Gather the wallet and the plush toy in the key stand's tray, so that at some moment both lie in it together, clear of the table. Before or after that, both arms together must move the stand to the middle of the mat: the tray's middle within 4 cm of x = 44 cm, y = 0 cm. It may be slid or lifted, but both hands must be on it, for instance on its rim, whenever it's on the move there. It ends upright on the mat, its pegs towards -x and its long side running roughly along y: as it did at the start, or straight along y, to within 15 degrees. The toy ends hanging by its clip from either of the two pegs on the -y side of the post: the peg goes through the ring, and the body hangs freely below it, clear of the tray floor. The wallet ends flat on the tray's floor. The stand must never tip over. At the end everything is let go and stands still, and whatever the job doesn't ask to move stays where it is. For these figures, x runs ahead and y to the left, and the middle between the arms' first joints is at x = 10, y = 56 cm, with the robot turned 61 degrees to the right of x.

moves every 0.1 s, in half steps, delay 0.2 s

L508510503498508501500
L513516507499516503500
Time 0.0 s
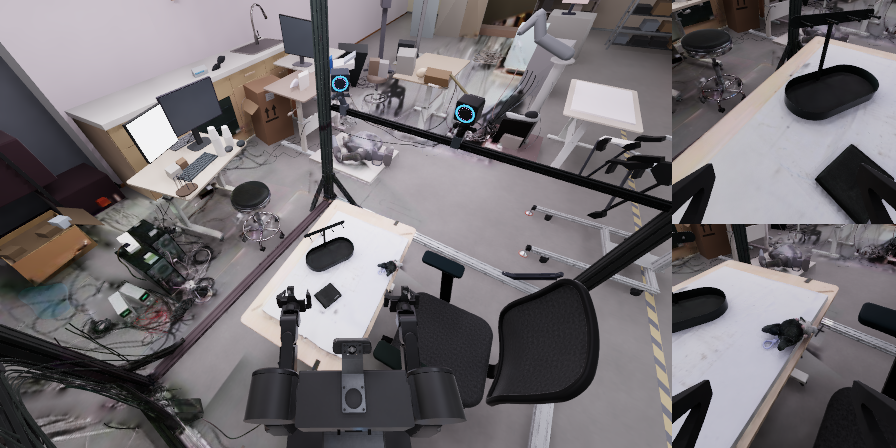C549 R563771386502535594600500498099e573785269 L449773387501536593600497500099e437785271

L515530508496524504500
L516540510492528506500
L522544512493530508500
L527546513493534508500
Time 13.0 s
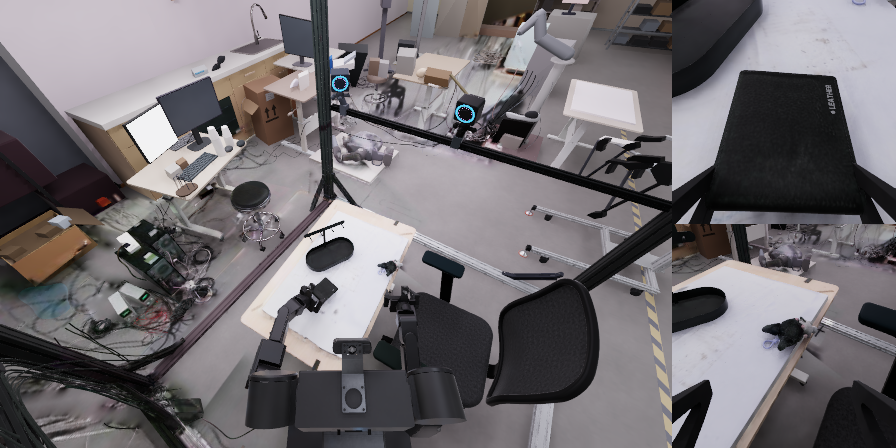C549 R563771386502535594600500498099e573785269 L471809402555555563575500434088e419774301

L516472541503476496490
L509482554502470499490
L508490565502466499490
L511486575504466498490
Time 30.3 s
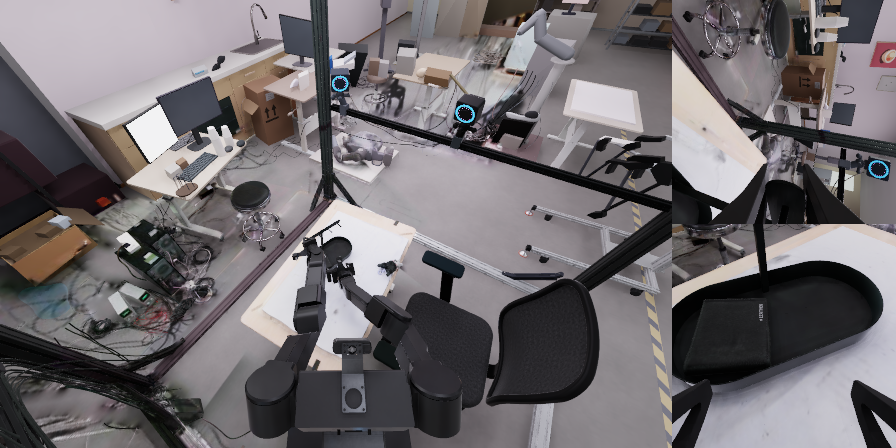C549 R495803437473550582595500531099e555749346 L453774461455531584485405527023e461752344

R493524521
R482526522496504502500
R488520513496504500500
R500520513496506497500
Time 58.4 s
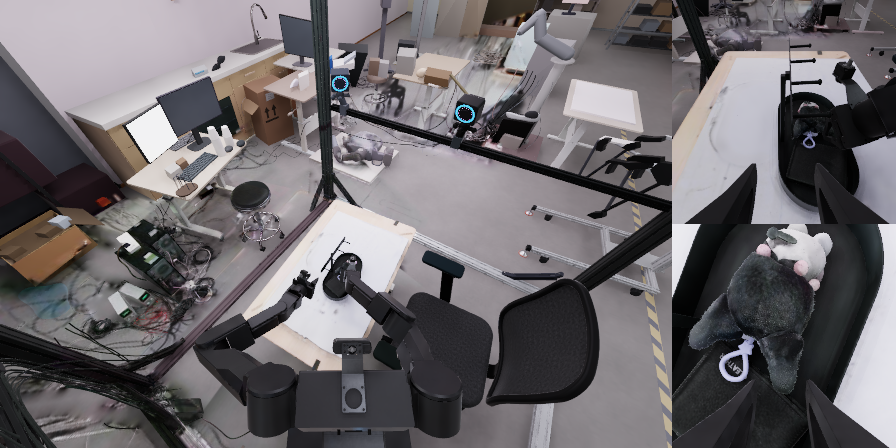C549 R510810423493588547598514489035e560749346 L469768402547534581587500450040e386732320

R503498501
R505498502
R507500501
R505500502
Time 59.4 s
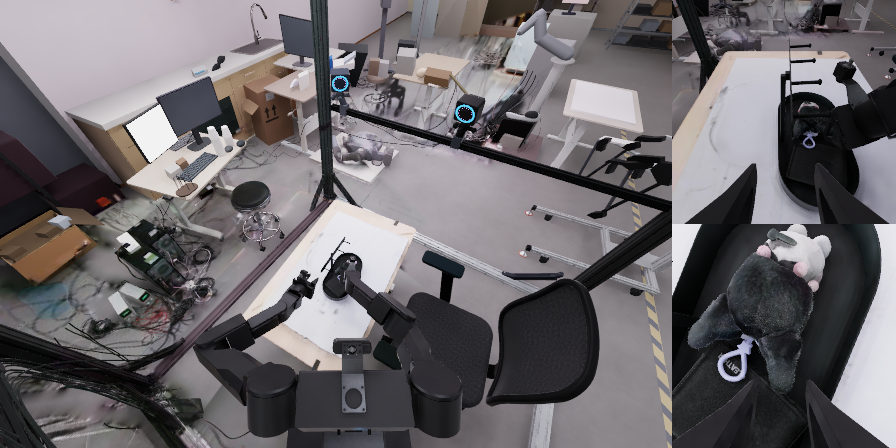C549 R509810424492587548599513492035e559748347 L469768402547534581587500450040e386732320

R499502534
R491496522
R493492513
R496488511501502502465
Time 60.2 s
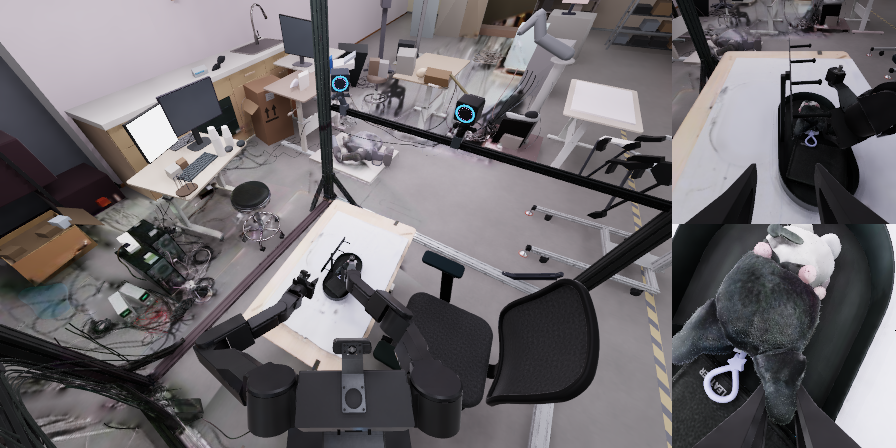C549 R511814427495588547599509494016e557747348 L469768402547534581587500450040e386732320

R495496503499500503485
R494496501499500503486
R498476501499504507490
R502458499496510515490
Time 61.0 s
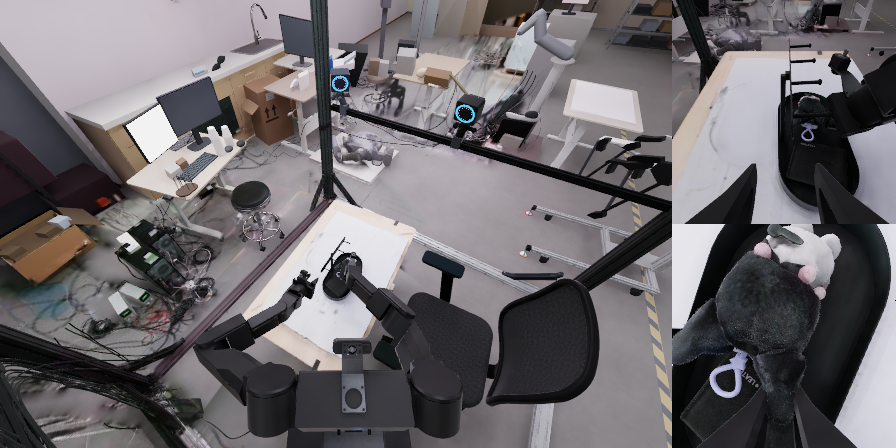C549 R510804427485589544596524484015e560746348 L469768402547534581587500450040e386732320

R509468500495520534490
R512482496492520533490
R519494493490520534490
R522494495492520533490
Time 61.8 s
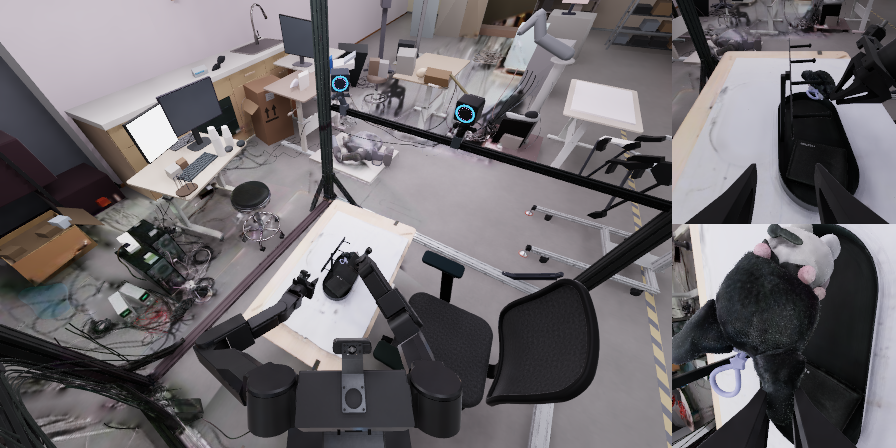C549 R512790430457578545566562457015e567752343 L469768402547534581587500450040e386732320

R514490497492520533490
R509492495493520535490
R505496497490520534490
R503500496491520536490e492526475
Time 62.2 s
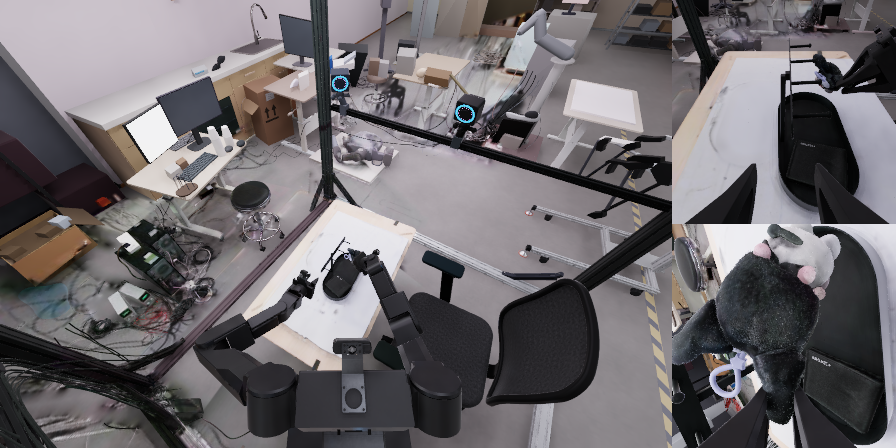C549 R516786432447569550542572445015e568756339 L469768402547534581587500450040e386732320

R506506499490520534490
R514516497491520531490
R510518497490520534490
R507524496489520535490
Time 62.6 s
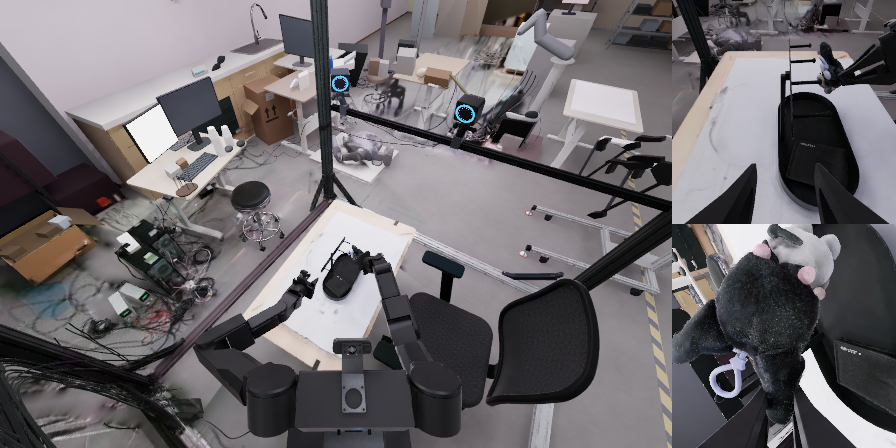C549 R517782433438556555516577439015e566760336 L469768402547534581587500450040e386732320

R508526498488520533490
R510524497488520533490
R510524497489520535490
R510526497489522535490
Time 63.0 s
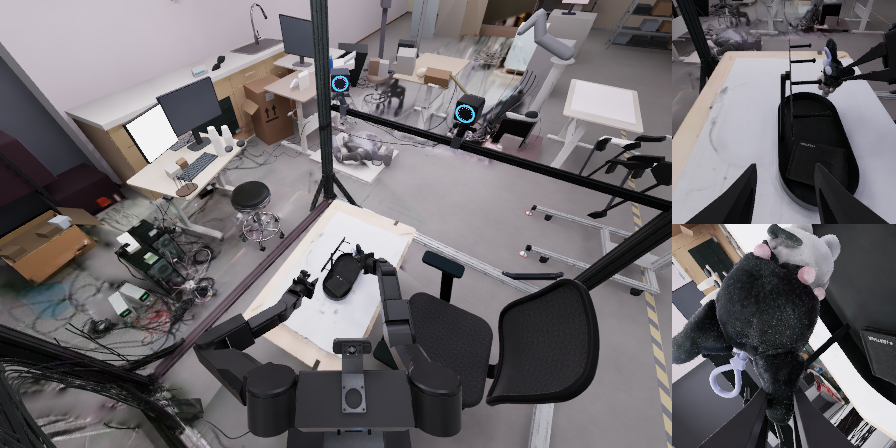C549 R518782435434544561489575434014e561764333 L469768402547534581587500450040e386732320

R509528495488520533490
R507526496488518533490e492518479
R505522497488516526490e496512484
R508528498490512516490
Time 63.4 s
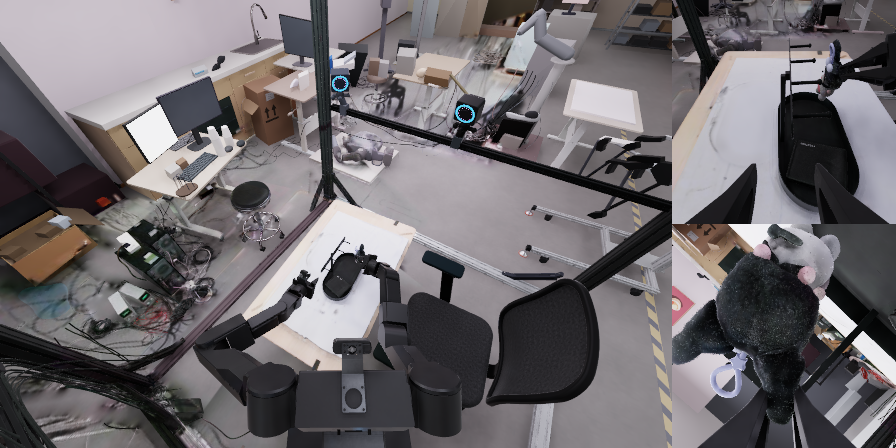C549 R518781437433529569461565434014e557766330 L469768402547534581587500450040e386732320

R500520500495508512490
R487516497496502504490
R484508499
R489506501
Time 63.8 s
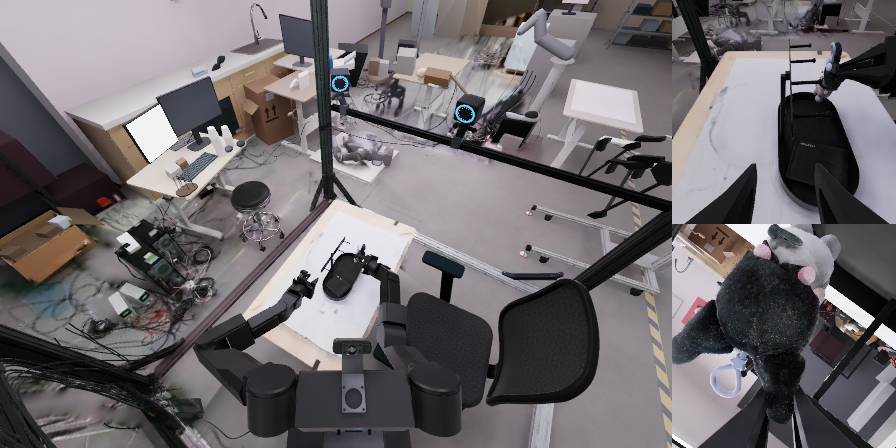C549 R519783438435527571453560435014e556767329 L469768402547534581587500450040e386732320

R493502504
R490494507
R493492508
R496496504e507496505
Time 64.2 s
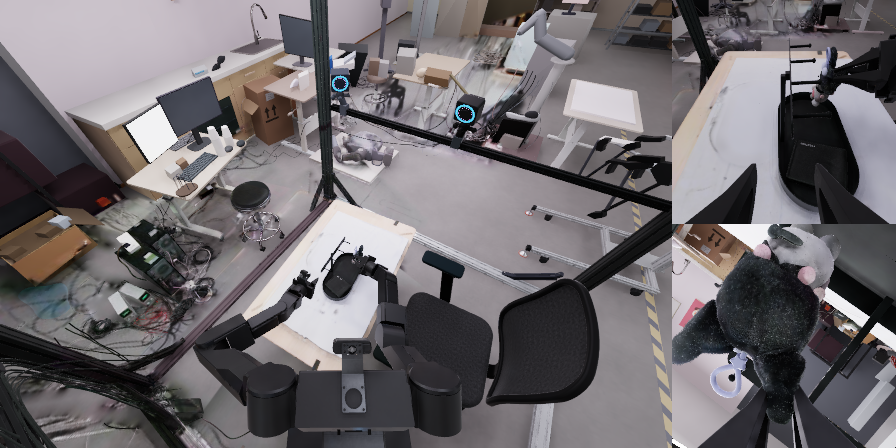C549 R517783438435528571453559434014e555766330 L469768402547534581587500450040e386732320

Re510498502
R504510498
R511510499
R513510498
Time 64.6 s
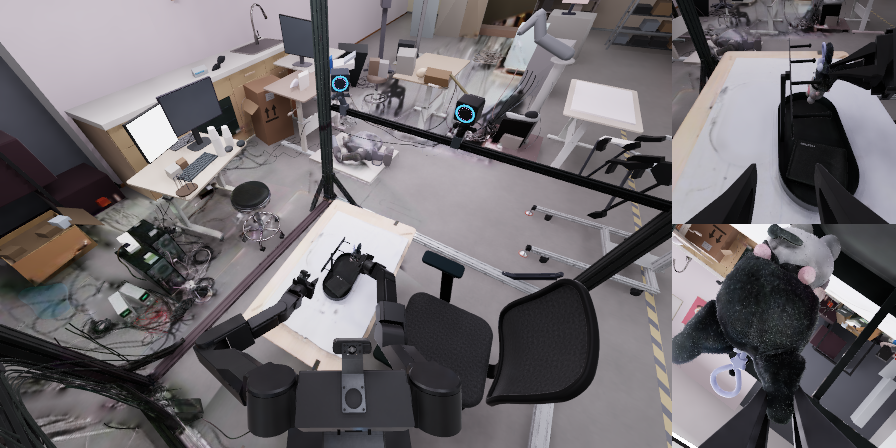C549 R514782439434526571452558434014e554766331 L469768402547534581587500450040e386732320

R513508500
R511508499
R506506499
R499504498
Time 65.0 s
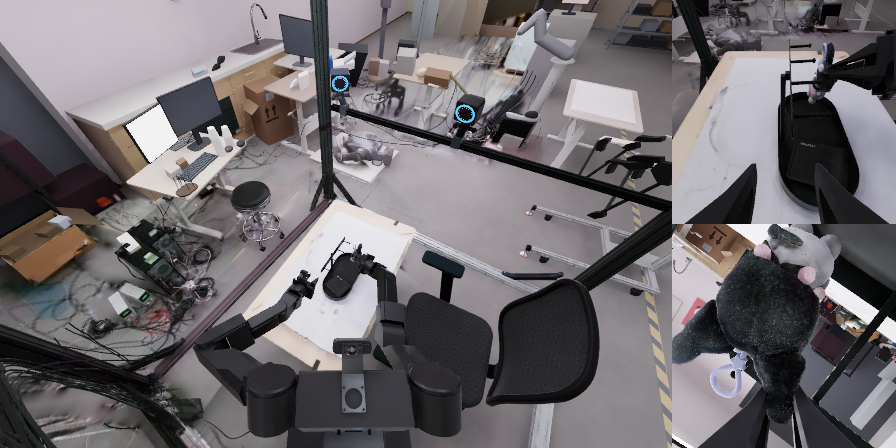C549 R516782439435527571452559434014e555766331 L469768402547534581587500450040e386732320

R499504498
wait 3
R496496500
R492490502
R485486505
R483482511
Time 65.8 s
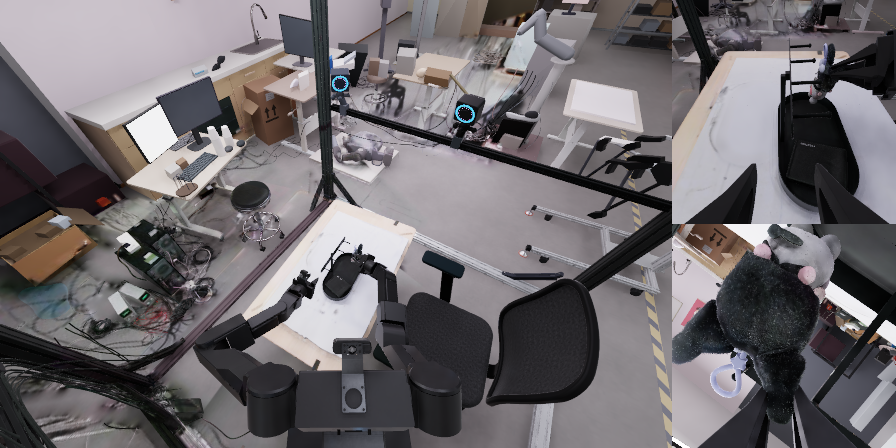C549 R516783439435528571453558434014e555765331 L469768402547534581587500450040e386732320

R474476515
R467470519
R465476515
R468486512
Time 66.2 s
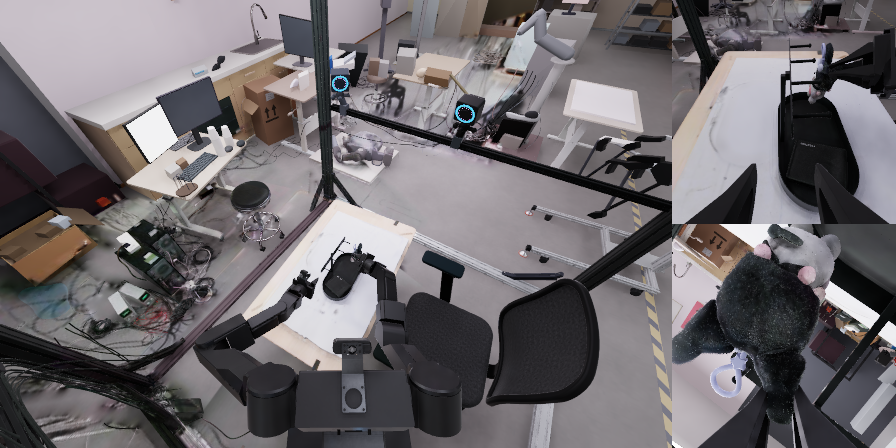C549 R514781441436528571453558434014e554764332 L469768402547534581587500450040e386732320

R470498511
R468500512
R471496510
R472492507
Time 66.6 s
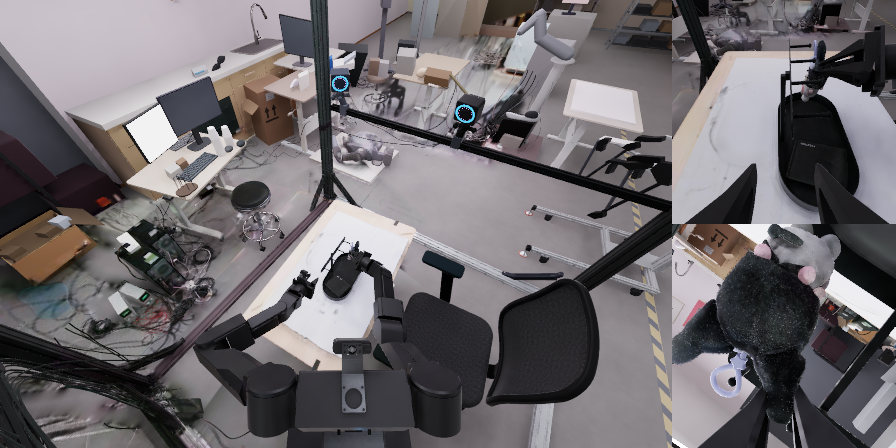C549 R511782443436528572452558435014e553763334 L469768402547534581587500450040e386732320

R475492508
R473492509
R471490510
R471490510
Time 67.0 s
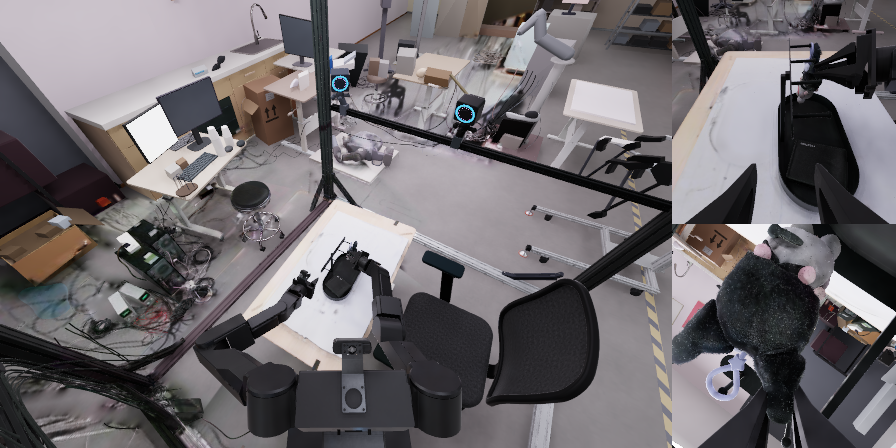C549 R509783444436528572452558434014e552761336 L469768402547534581587500450040e386732320

R473490509
R478490505
R483488502
R485488501
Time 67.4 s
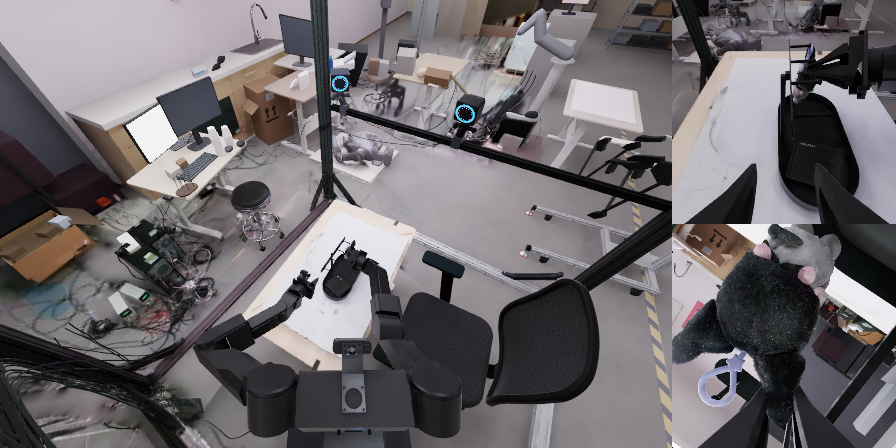C549 R507783446436528572452558434014e551759337 L469768402547534581587500450040e386732320

R485488501
R485488501
R487488502
R495488503
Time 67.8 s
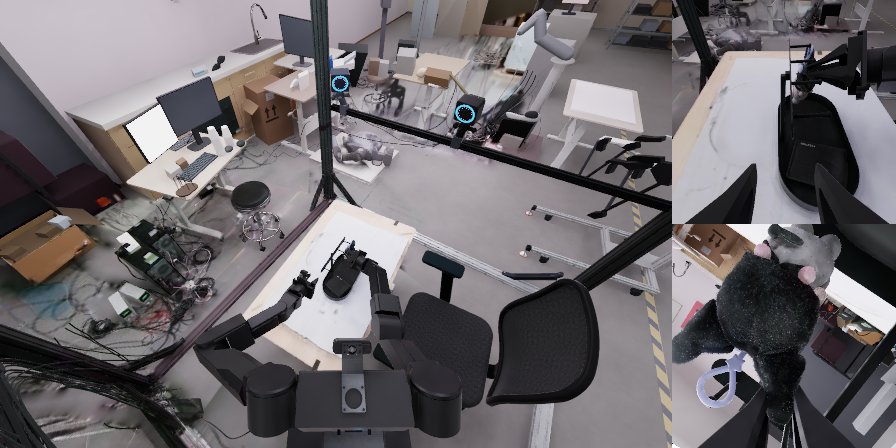C549 R506783445436528571452558434014e551759337 L469768402547534581587500450040e386732320

R499492503
R499494503
R499494503
R499494503
R499496503
hold
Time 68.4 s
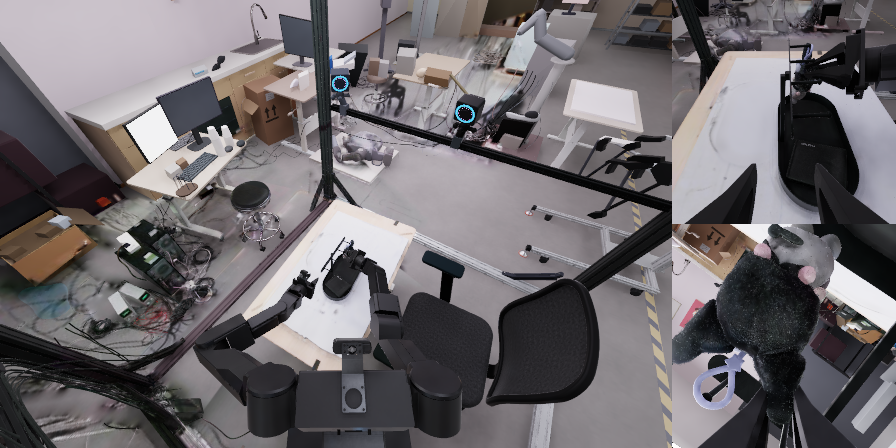C549 R505782446435527571452558434014e550759338 L469768402547534581587500450040e386732320

R499504498
R501506497
R501506497
R501506497
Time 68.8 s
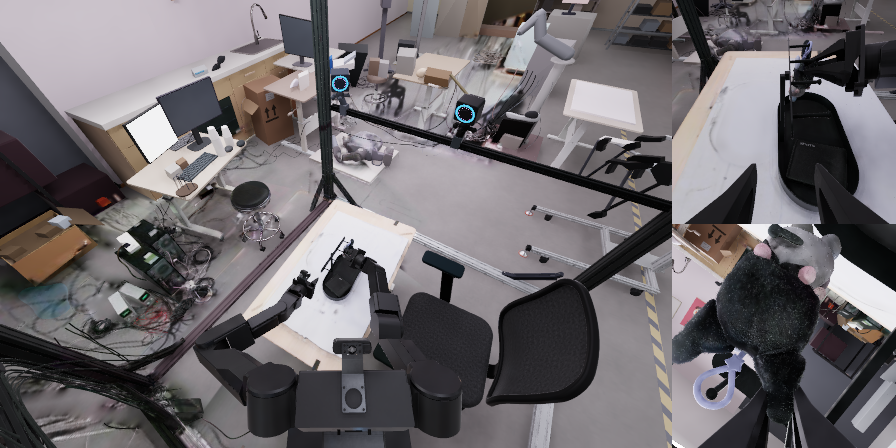C549 R505781446435527571452558434014e550759338 L469768402547534581587500450040e386732320

R501506497
R501506497
R501506497
R501504497
hold
R502498499
R502496499
R502492499
R502490499
R502492499
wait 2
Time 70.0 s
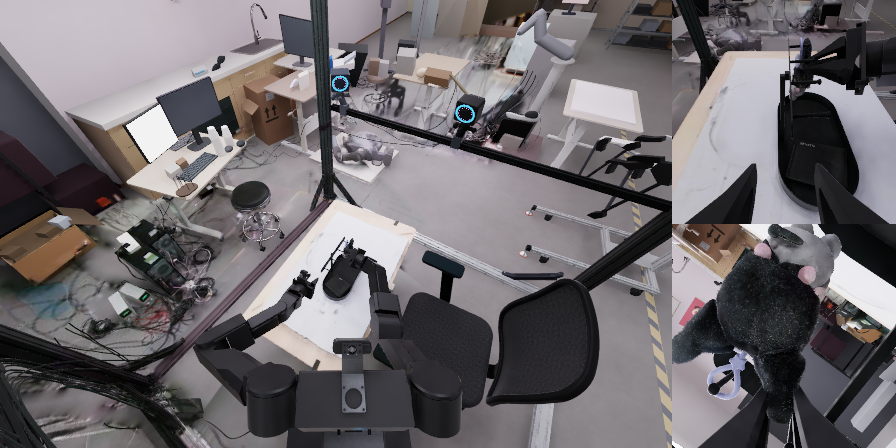C549 R505779446435527571453559434014e550759338 L469768402547534581587500450040e386732320

hold
hold
hold
hold
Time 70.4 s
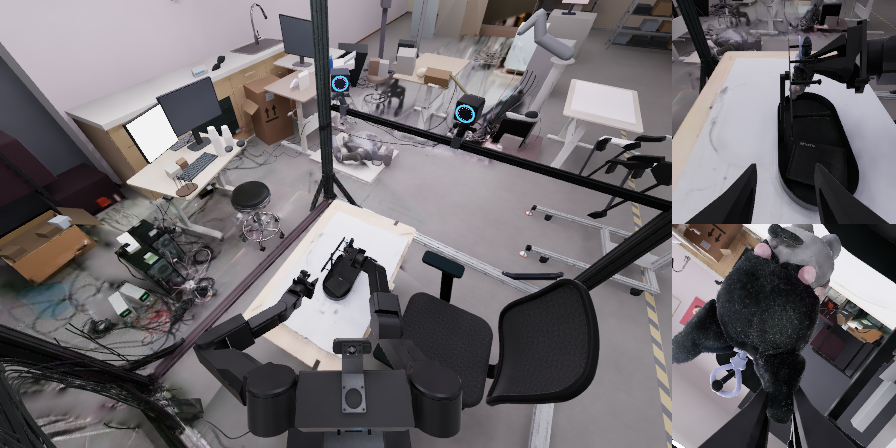C549 R505779446435527571453559435014e550759338 L469768402547534581587500450040e386732320

hold
hold
hold
hold
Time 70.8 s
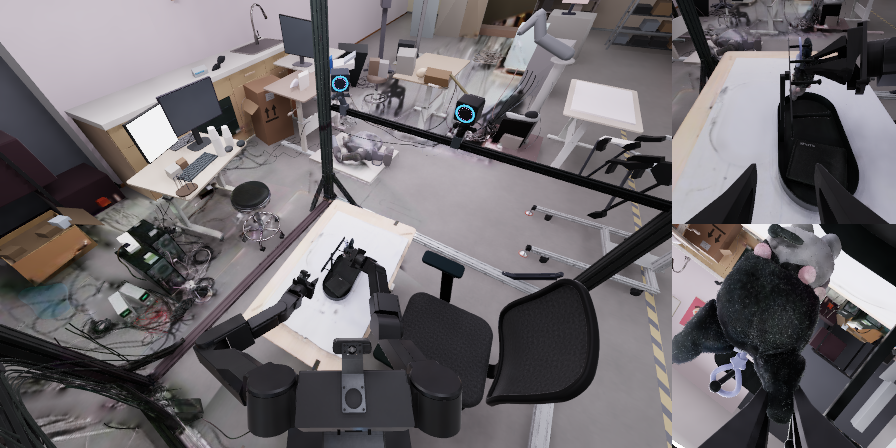C549 R505779446435527571452559435014e550759338 L469768402547534581587500450040e386732320

hold
R497502504
R496506504
R494508505
R491510505
R493506504498498501523
R494496505498498501523
R496496506497500499519
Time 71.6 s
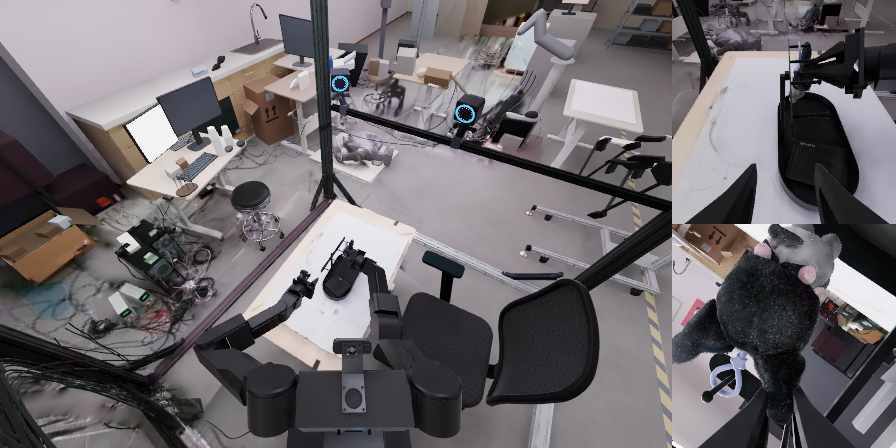C549 R504782446435527572452558435017e550759338 L469768402547534581587500450040e386732320

R498494505
R496490506
R498490505
R499490507
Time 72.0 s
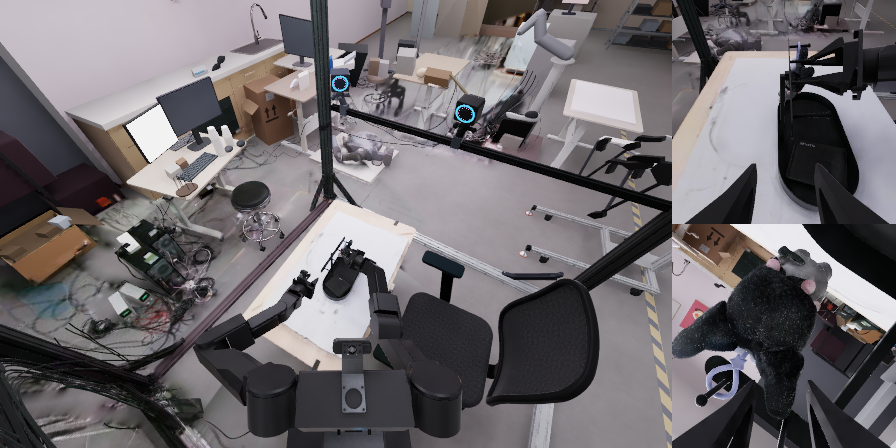C549 R504782446435528571452558434036e550759338 L469768402547534581587500450040e386732320

R499496503
R500500500
R508500489
R515496481
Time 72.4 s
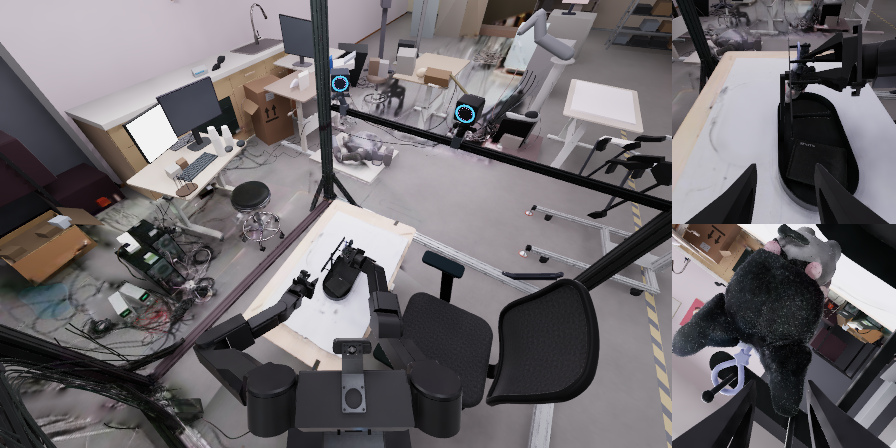C549 R504781447435527571452558434036e550758338 L469768402547534581587500450040e386732320

R532484475
R542492463
R556486456
R565478456504504500500
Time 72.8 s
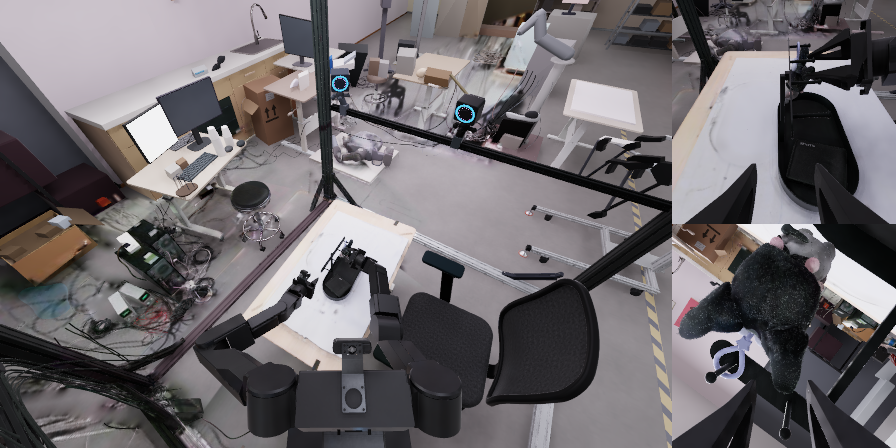C549 R506779442434529569454557432036e550762335 L469768402547534581587500450040e386732320

R561480474506506499500
R556484478506506499500
R545488473
R546494472
